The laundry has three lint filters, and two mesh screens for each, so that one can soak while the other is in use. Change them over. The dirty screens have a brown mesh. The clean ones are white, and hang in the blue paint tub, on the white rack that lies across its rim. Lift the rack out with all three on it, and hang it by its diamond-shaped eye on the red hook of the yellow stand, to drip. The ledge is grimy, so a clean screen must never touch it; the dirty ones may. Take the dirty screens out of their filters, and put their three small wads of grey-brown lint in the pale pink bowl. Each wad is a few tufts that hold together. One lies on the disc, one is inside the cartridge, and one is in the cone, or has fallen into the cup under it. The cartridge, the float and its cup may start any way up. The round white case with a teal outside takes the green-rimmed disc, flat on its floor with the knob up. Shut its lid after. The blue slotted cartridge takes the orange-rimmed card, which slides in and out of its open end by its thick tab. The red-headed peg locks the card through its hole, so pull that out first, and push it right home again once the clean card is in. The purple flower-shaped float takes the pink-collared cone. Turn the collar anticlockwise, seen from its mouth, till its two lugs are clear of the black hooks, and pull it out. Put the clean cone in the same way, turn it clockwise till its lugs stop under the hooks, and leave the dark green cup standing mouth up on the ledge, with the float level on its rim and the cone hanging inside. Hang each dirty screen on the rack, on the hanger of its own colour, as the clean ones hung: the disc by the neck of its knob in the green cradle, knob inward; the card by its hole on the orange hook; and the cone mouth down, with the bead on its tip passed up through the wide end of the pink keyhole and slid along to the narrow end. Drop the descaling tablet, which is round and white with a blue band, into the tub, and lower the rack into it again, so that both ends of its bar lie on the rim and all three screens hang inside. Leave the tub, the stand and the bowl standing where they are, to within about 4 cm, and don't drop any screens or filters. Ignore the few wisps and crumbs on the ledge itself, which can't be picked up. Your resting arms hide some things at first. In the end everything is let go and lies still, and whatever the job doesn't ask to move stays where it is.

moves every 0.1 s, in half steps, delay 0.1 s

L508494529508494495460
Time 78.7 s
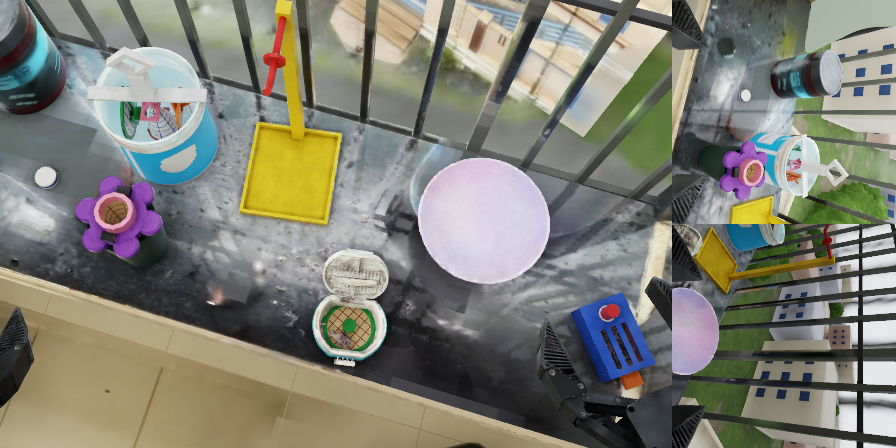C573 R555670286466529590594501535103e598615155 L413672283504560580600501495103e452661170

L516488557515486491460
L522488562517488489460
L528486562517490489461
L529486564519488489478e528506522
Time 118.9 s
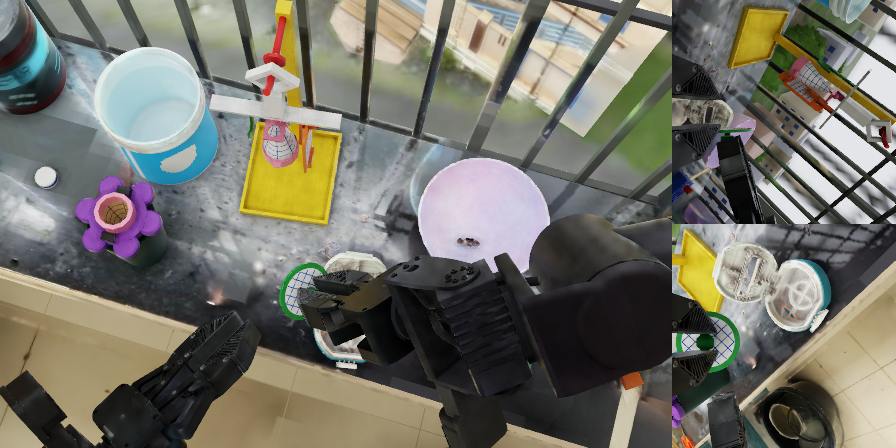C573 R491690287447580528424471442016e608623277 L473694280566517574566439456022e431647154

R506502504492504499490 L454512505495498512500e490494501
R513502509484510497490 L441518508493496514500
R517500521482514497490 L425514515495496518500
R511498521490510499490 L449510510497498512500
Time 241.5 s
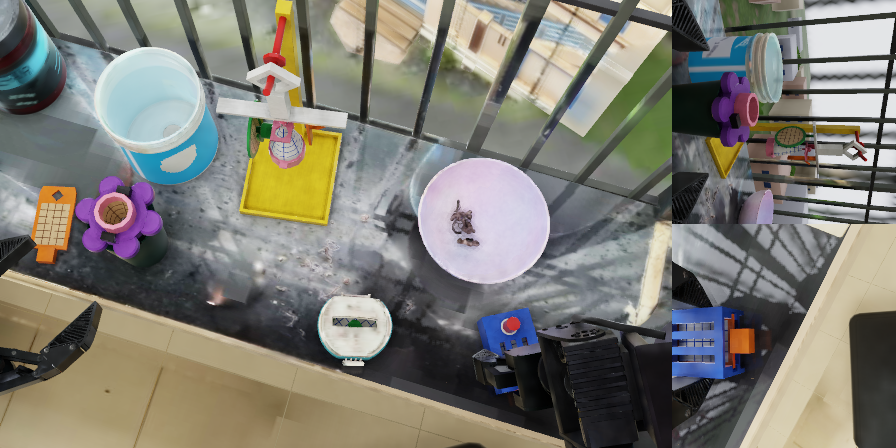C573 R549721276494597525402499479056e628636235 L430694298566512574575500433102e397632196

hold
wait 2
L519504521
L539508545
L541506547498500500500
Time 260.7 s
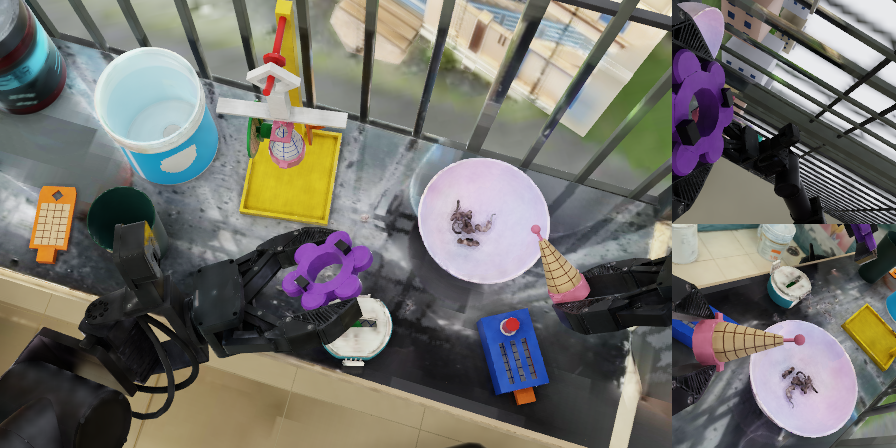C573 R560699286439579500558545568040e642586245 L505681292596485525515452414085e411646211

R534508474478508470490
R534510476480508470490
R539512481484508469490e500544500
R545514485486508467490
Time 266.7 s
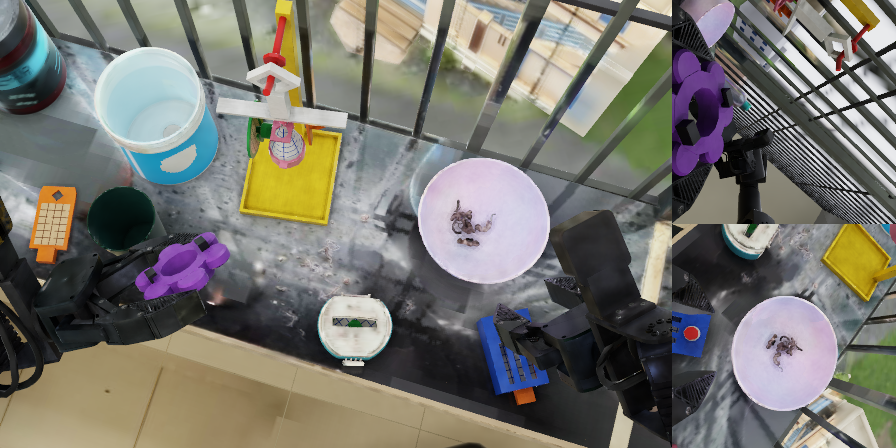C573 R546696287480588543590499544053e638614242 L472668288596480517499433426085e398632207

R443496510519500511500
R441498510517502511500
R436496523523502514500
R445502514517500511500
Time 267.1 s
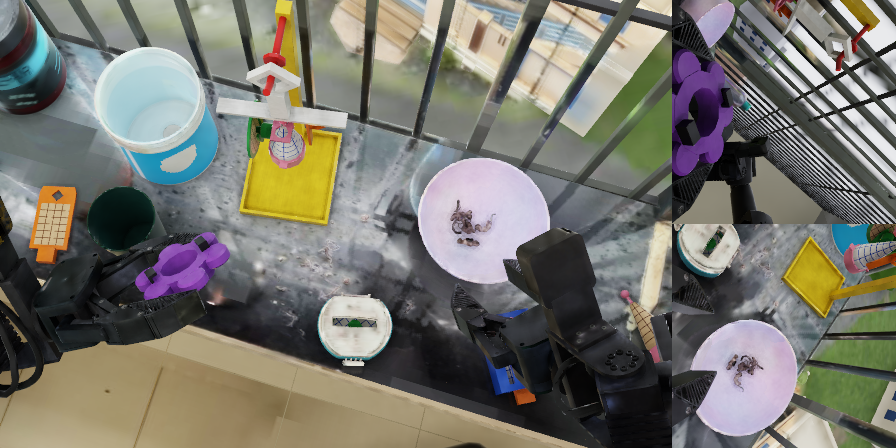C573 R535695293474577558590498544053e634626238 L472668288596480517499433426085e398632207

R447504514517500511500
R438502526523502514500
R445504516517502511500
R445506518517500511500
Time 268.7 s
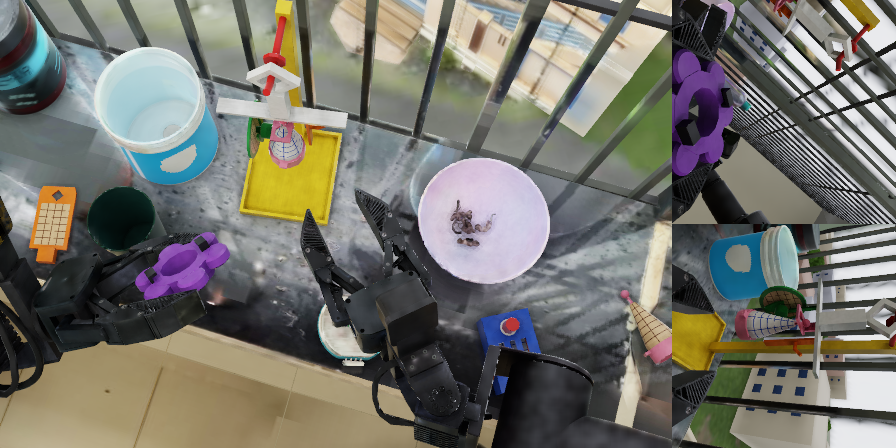C573 R496696314461525589591500541053e600658229 L472668288596480517499433426085e398632207

R477502514508500505500
R481500513508500503500
R483500509506500502500
R485500509506500502500
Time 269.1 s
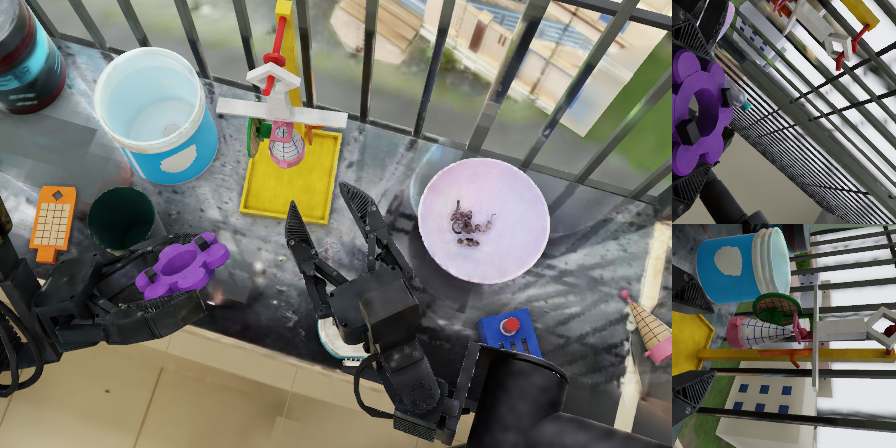C573 R492697317461519590592500540053e594661230 L472668288596480517499433426085e398632207

R487498507
R487500507504500502500
R487498509506500502500
R490500505
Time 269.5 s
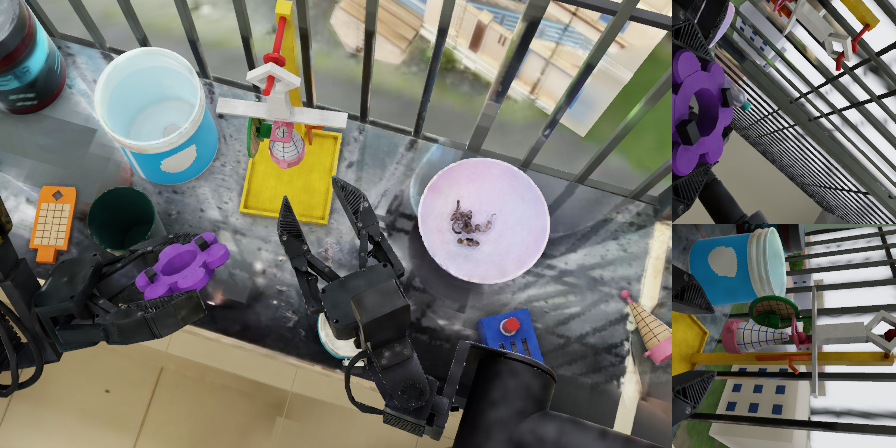C573 R490697318461515591592500540053e591661230 L472668288596480517499433426085e398632207

R494498504
R496496502
R498496500
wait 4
R489502519
R481506535502502502500
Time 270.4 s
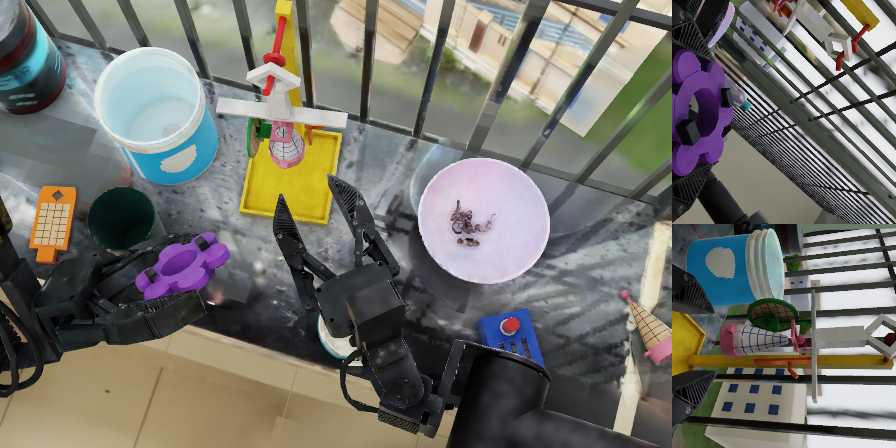C573 R488697319460514591592500540053e589662231 L472668288596480517499433426085e398632207

R483506539
R488508533
R492506529
R494504526
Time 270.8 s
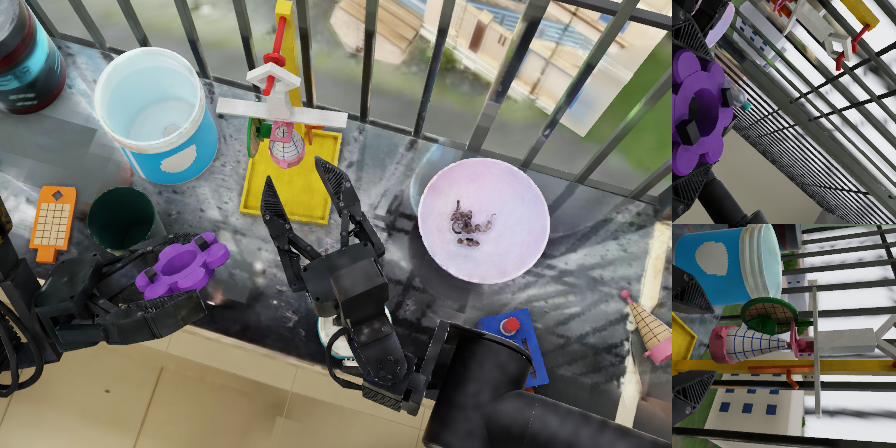C573 R485698325461513591592500540053e584663234 L472668288596480517499433426085e398632207

R497502518
R497502516
R497504516
R497502518
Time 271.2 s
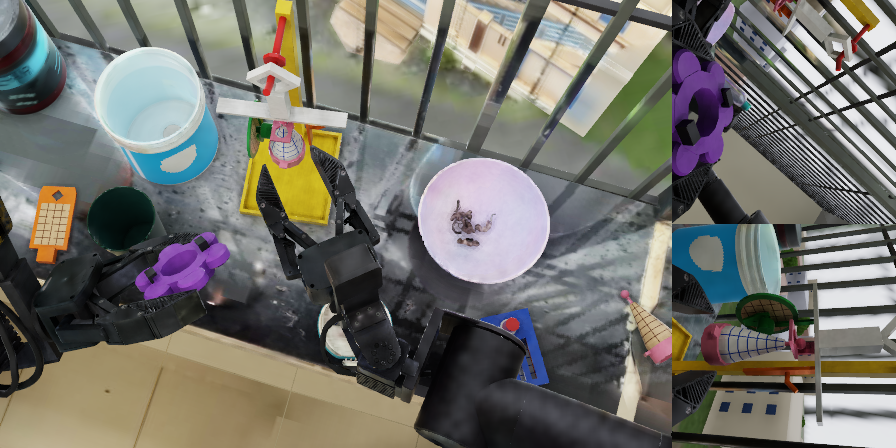C573 R483699328461513591592500540053e582663236 L472668288596480517499433426085e398632207

R497502518e490496523
R497502514e492496524
R498502506
R502504502
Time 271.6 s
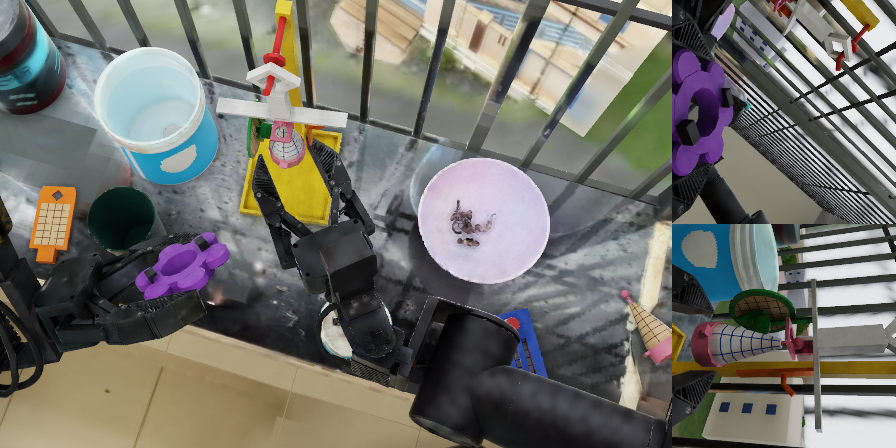C573 R482699331461513591592501539053e580662238 L472668288596480517499433426085e398632207

R504504500
R504504502
R504504502
hold
hold
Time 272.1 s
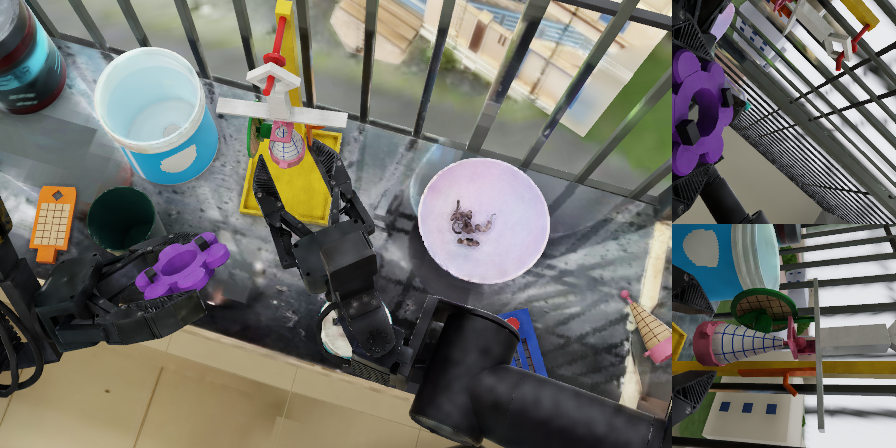C573 R483699331461513591592501539053e580662239 L472668288596480517499433426085e398632207

hold
R500500500500502500460
R500500500500502500460
R498500498500500500460
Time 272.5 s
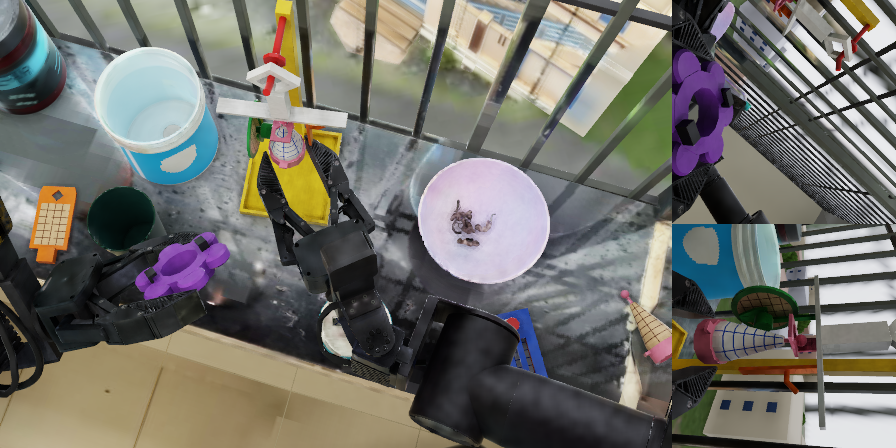C573 R483699331462513591592501539042e580662239 L472668288596480517499433426085e398632207

R498500500500500500462
R500500500500500500462
R500500500500500500462
R500496498
R498492496
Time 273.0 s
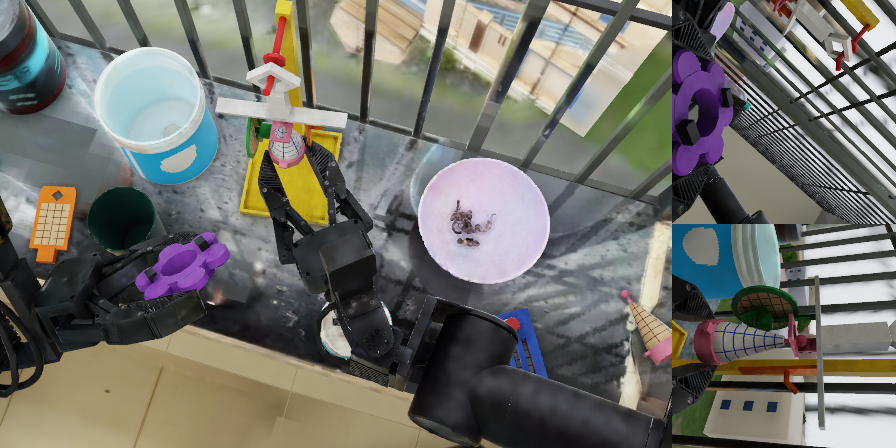C573 R483699331462513591592501539039e580662239 L472668288596480517499433426085e398632207

R501494486496500500490
R504500476490502497490
R503502480492500497490
R499500486496500500490
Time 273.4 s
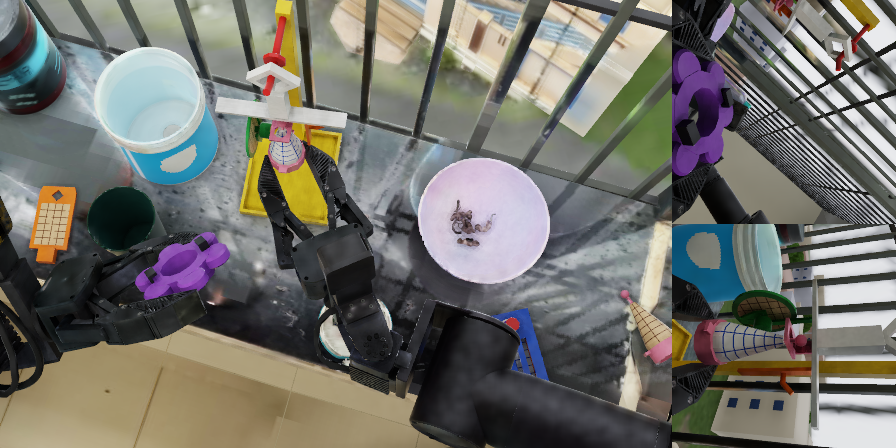C573 R483698329462517591592501538039e582662238 L472668288596480517499433426085e398632207

R503504486494500498490
R501504480490500497490e516496507
R501508486494500498490e509496509
R498510496
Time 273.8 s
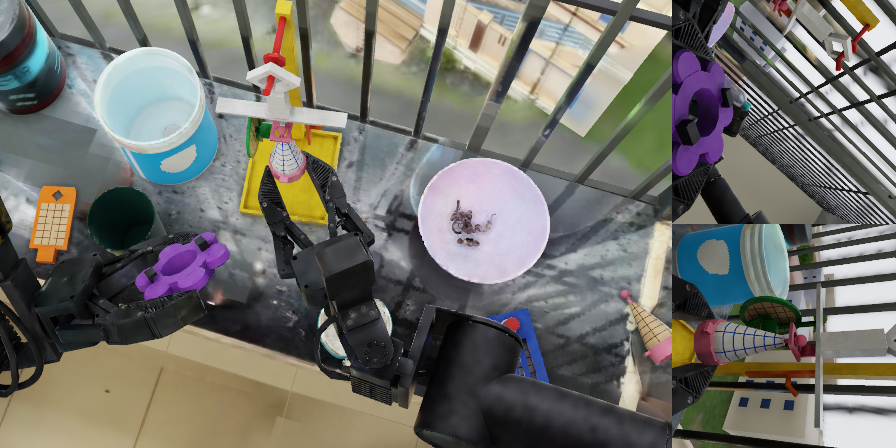C573 R483699326463521590593501538039e584662238 L472668288596480517499433426085e398632207

R502516500
R500516500
R498516500
R498516500
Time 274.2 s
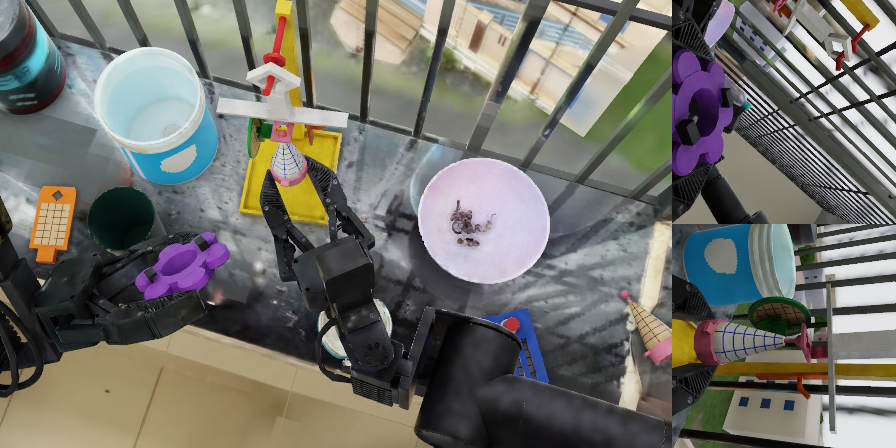C573 R483702326463522590593501538039e584662238 L472668288596480517499433426085e398632207

R498512498
R498506498
hold
hold
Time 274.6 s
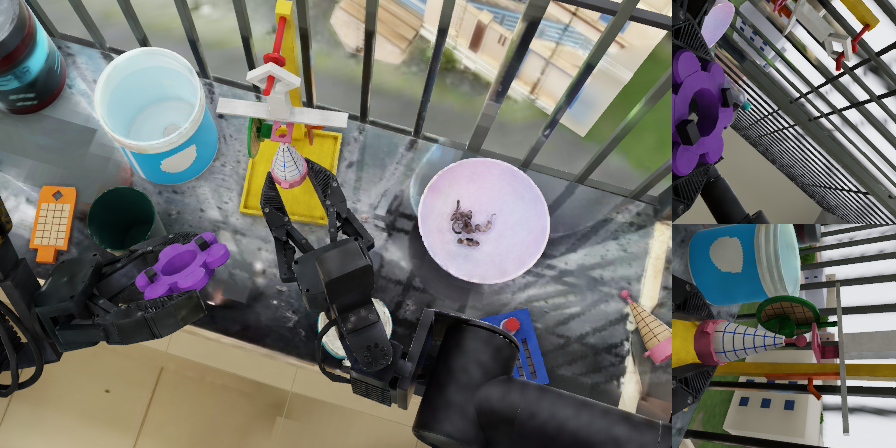C573 R483704326463522590593500538039e583662238 L472668288596480517499433426085e398632207

hold
R496498476
R493498455
R492496441502496500490
R496494440504496498490
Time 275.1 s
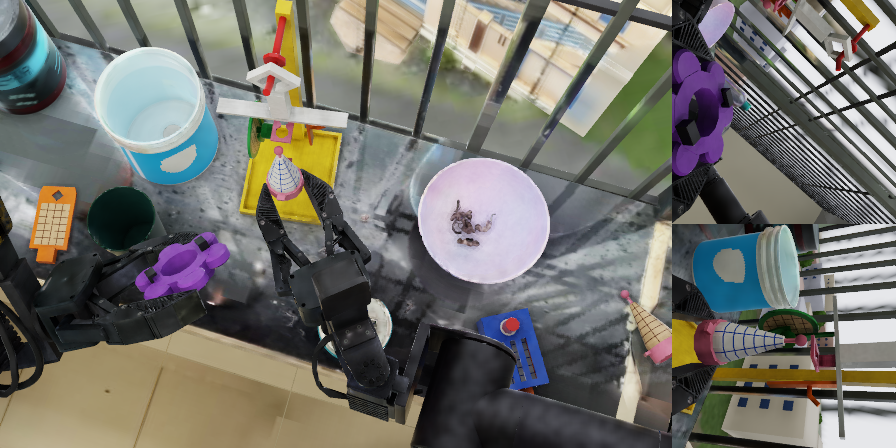C573 R482703321462521590592500539039e584662236 L472668288596480517499433426085e398632207

R511478459515488493490 L519496481486506493490
R518464475523480488490 L539494463475512484490
R529462492527478484490 L553492454469516482490
R524460498529478486490 L555494456469518482490
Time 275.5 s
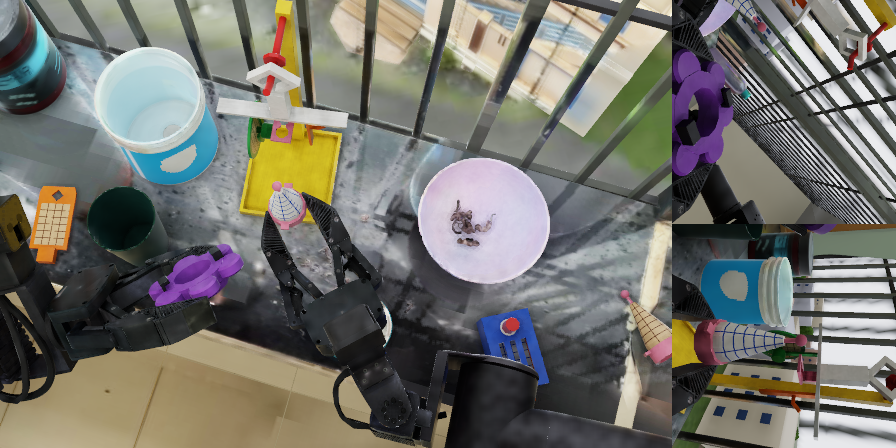C573 R484698313454513588588490547039e591660236 L477667284596475515491425434085e398632208

R526462500529478486490 L559492464469518482490
R526464500529478484490 L558488472469518482490
R526464500529476484490 L560486480471520482490
R526466500529476486490 L561488484471520484490
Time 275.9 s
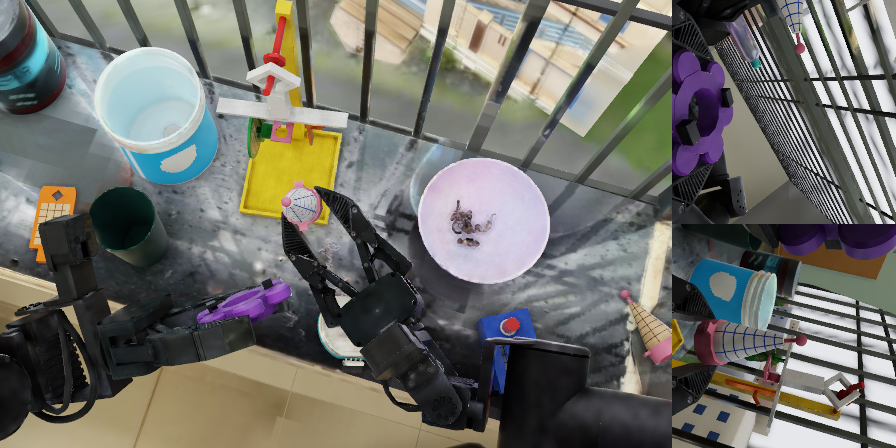C573 R489690313441500581577470557039e602655241 L488665278593466510473415455085e401635210

R526468502529478486490 L563492489471518484490
R526472502529478486490 L563494491471518484490e540536525
R528476502529478486490 L567496495469520486490e548538530
R530480504529480484490e531472514 L568496501469518484490
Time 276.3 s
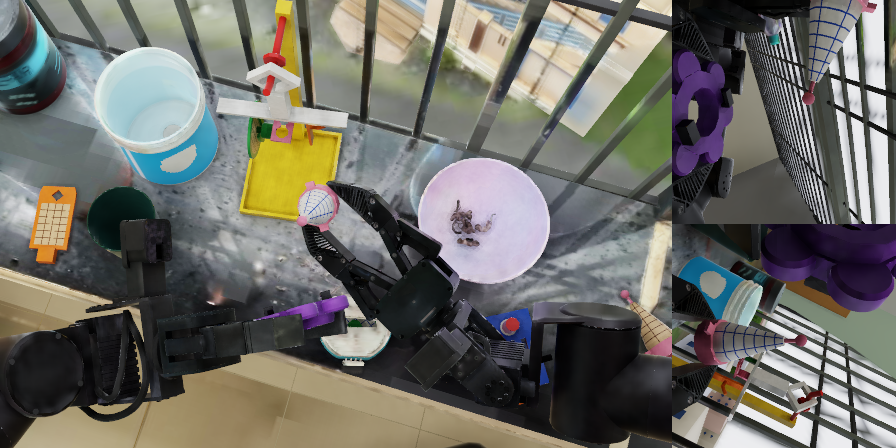C573 R493684312428491568563451560039e610649246 L500663275590457506459411479085e408640216

R528482504529480484490e527472514 L570502505469518484490
R530480506529480486490 L574506507469520486490
R530482506529480486490 L573508511471520488490
R526486506525482488490 L567510513475518490490
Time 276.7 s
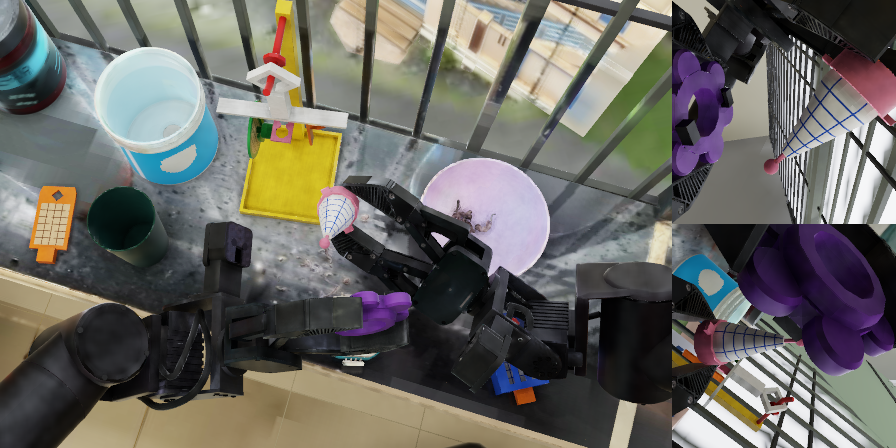C573 R498680311417486553548433557039e615643249 L514663276586449505449414505085e419647223

R518492505517488491490 L551508510482512493490
R520492503521486489490 L526502504492504495490
R522490500527480486490 L506500500
R529490508529478484490
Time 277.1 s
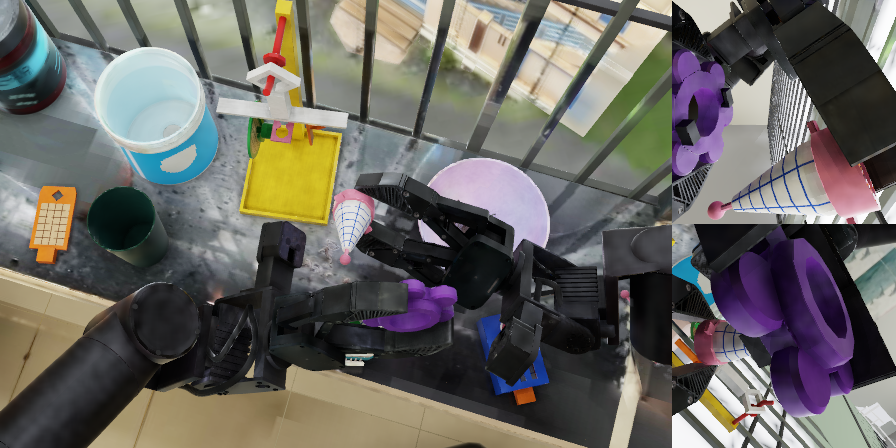C573 R501679310410486540535421551039e617639253 L522664278584445504446418517085e427649230

R527490508529480486490
R517494509519490491490
R515494509517490493490
R516494501519486491490
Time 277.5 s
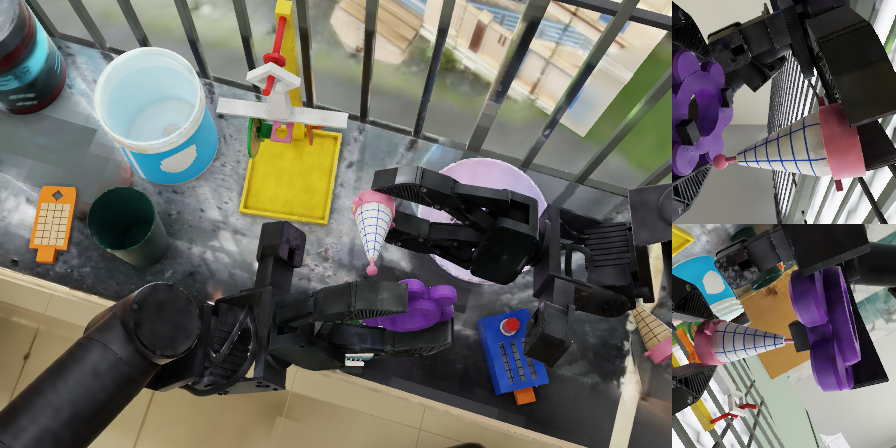C573 R505678309404488526522411541039e618635257 L522664278584445504445418517085e427649229

R519494509519488491490
R512494507510494497490
R510494507510494497490
R512496501512490495490
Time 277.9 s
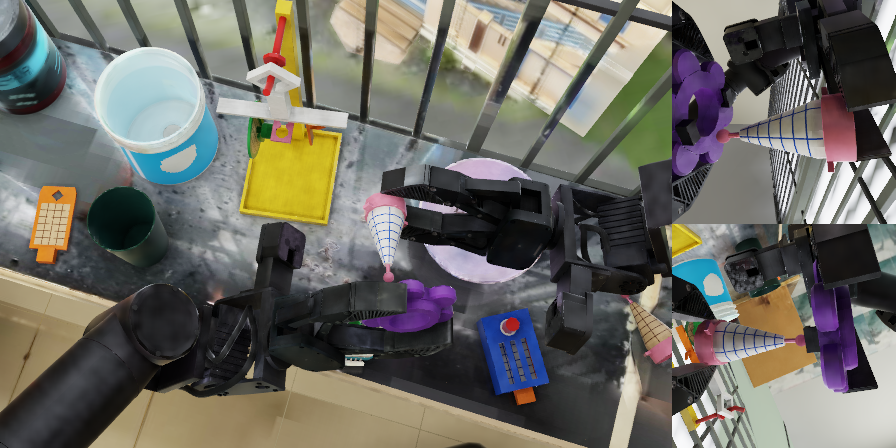C573 R508678309402491517515407533039e618633260 L522664278584445505445418517085e427649229

R514496507515490493490
R514496507515490493490
R510494505508496497490
R506494506
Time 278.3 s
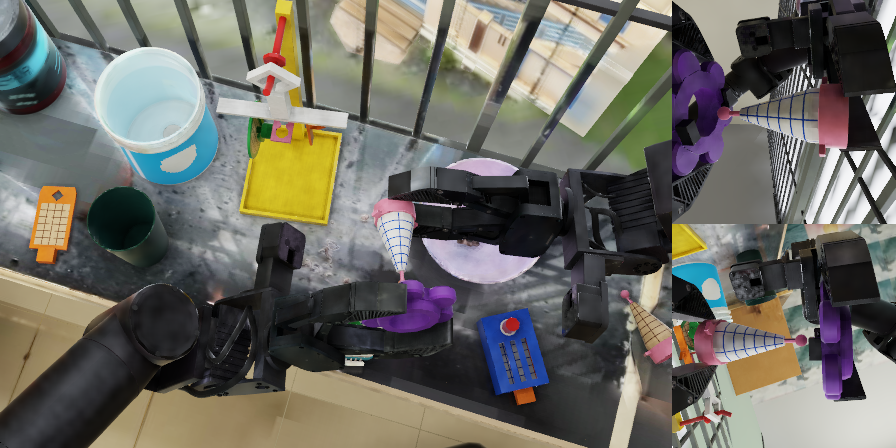C573 R510678309401494509508404525039e618631262 L522664278584445505445418517085e427649229

R502496502
hold
hold
R504494478500502502490
R505490452500506502490
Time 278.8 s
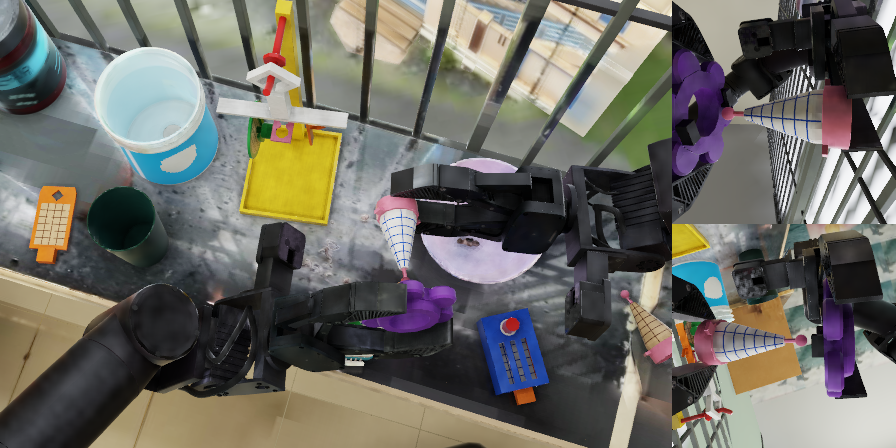C573 R510677309401494510508403524039e619630261 L522664278584445505445418517085e427649229

R507488434
R507488434
R506488448
R502492472
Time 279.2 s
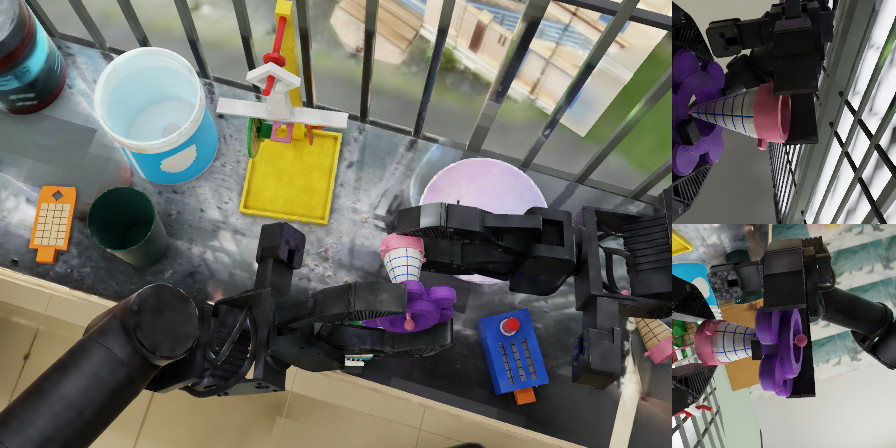C573 R512675298401493512509403524039e626627255 L522664278584445505445418517085e427649229

R502494476
R502494476
R502494472
R502494478
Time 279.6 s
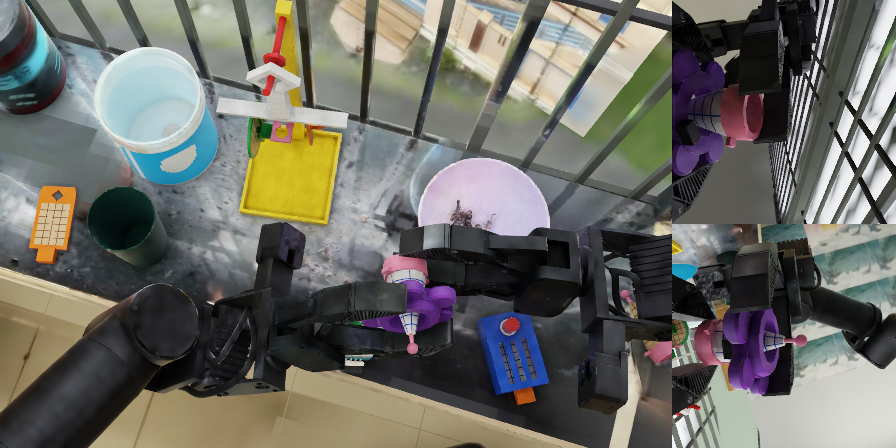C573 R512673293401493512509403524039e629625253 L522664278584445505445418517085e427649229

R501496482
R501498488
R501498488
R501496486
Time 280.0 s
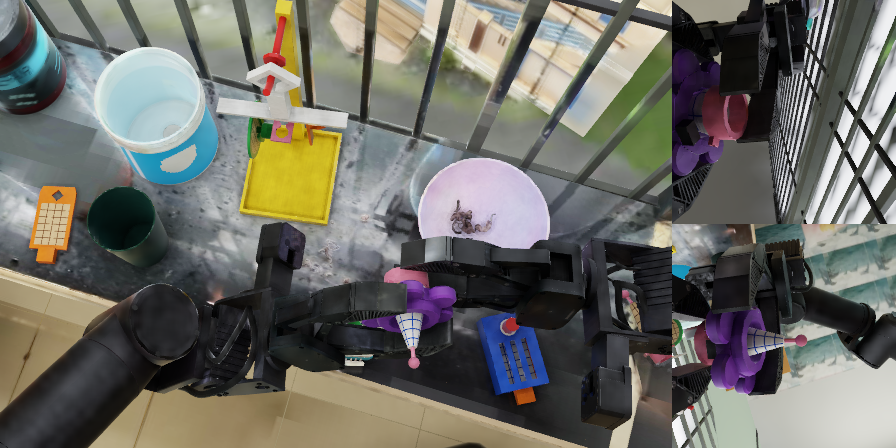C573 R512673290401493512509403524039e630624252 L522664278584445505445418517085e427649229

R501498488
R501498488
R501498488
R503500492501496486490
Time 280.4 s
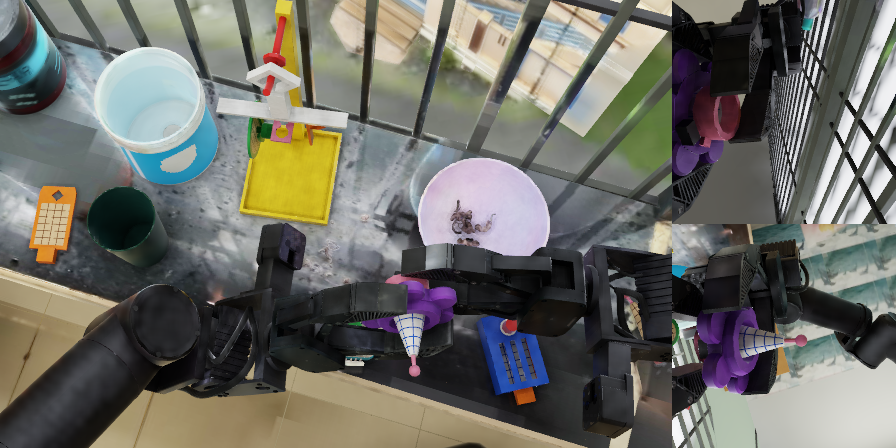C573 R512672288401494512509403524039e631622251 L522664277584445504445418517085e427649229

R502502496502494472490
R502498500505492464490
R502496500505490464490 L500498504
R502496500504490466490
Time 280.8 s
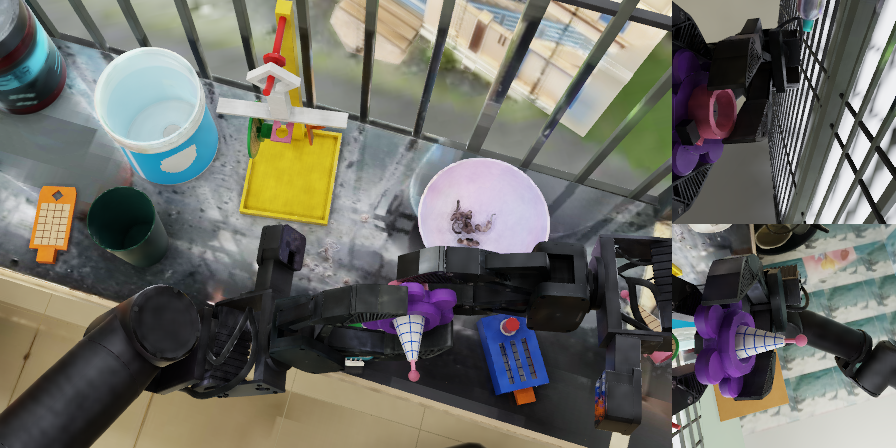C573 R512673288401513508489404524039e634616251 L522665277584446504446418517085e427649229

R502496500504492468490
R502496500504492470490
R500498500504492470490
R500498500504492470490
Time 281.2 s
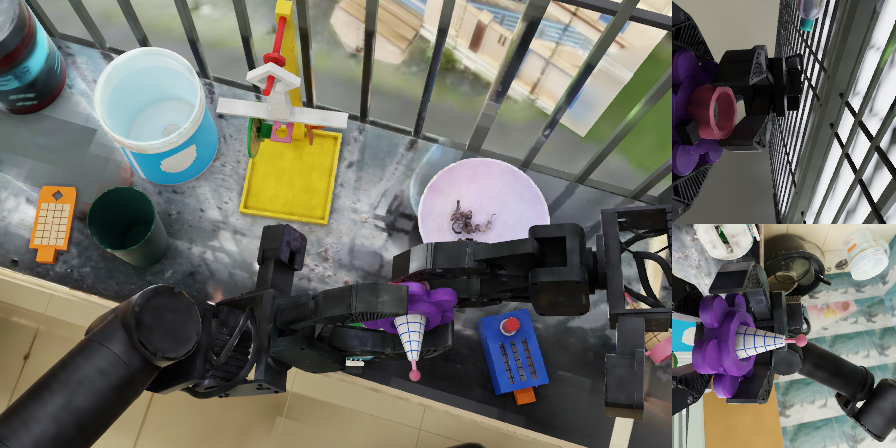C573 R512674288407536503466408521039e636610252 L522665277584445505445418517085e428650229

R502498500504492472490
R502498500502492472490
R500498500502492470490
R500498500503494482490e494510506
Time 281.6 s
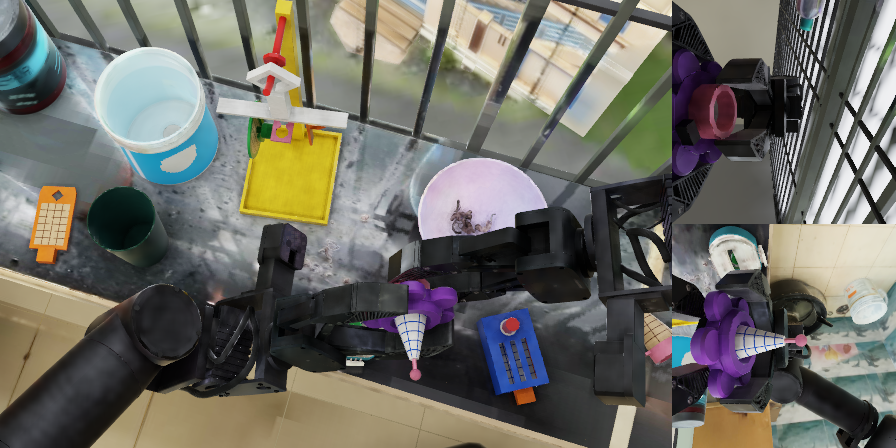C573 R513674288416555499446418518039e635609253 L522665278584445504445418517085e428650229

R498496500502496496490e498510498
R500502496 L502504496
R500504494 L500504496
R500504494 L500504496
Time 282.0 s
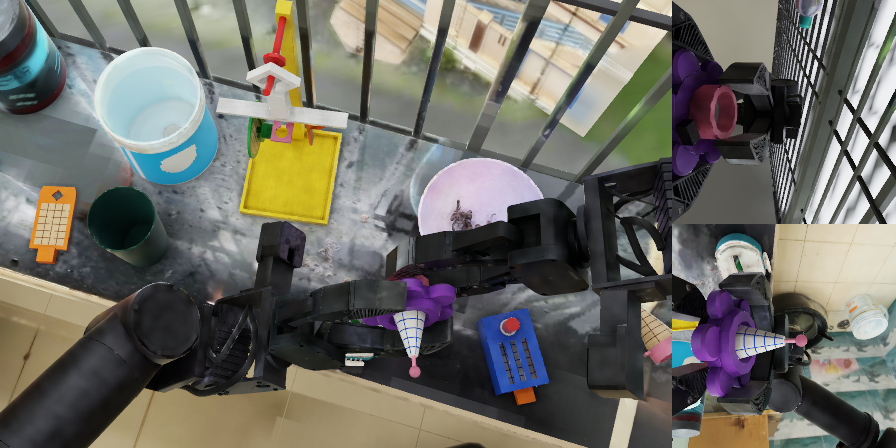C573 R512673288419558498442420516040e635610254 L522664278583445505445418517085e428649230

R502502496 L502504496
R502502496 L500502498
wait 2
R500502498500500500519
R500500498500500500519
R500500500500500500517
R498498506500502500508
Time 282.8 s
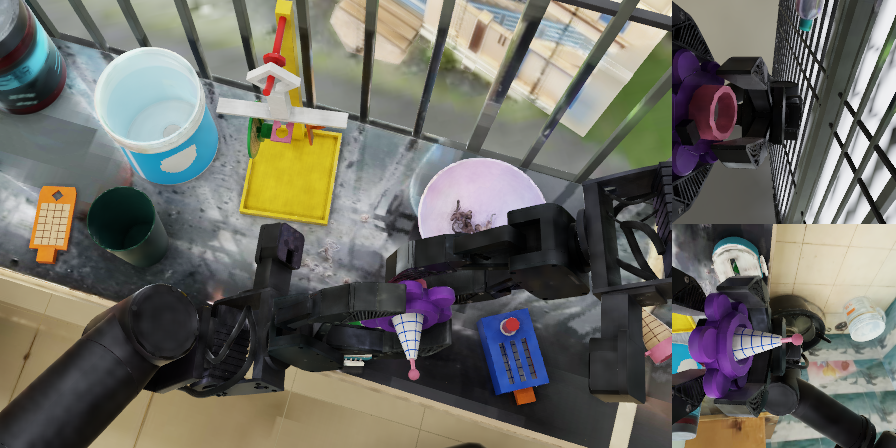C573 R513674287419559497442420516053e635610254 L522665278584446505446418517085e427649229

R498498504
R498496504
R498496502
hold
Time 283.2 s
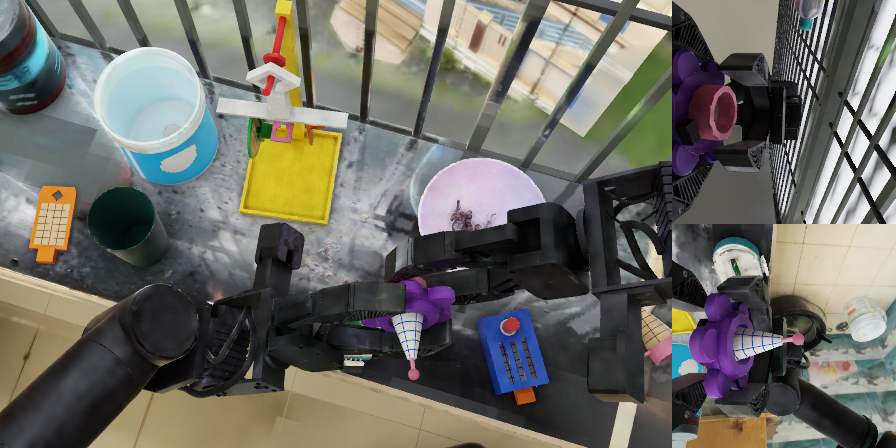C573 R513674287419559498442420516058e635609253 L522665278584445505445418517085e427649229

R526482506
R549468510500504500500
R553470514
R546490505492516493500
R544508499485530491500
